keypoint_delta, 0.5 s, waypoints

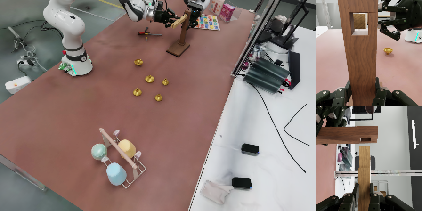R 184 593 1193, 98 0 -21, 0 -100 0, 22. L 258 694 1281, -53 31 -79, -83 0 56, 42. Camera 859, 6 80 59, 100 -7 0

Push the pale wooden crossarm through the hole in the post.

R506499509501478503501523503 L500500500534500477466500523
